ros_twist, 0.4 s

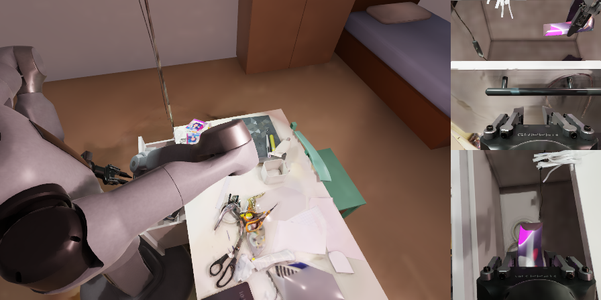R 272 56 372, 17 21 -96, 76 -65 -1, 40. L 177 211 345, 53 -36 -76, -56 -83 0, 29. Camera 116 -453 1260, 44 40 -81, 67 -74 0

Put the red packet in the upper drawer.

right_twist: {linear: {x: 0.000, y: 0.000, z: -0.027}, angular: {x: 0.00, y: 0.00, z: 0.00}}
right_gripper: {position: 0.000}
left_twist: {linear: {x: 0.001, y: -0.001, z: 0.000}, angular: {x: 0.00, y: 0.00, z: 0.00}}
left_gripper: {position: 0.030}
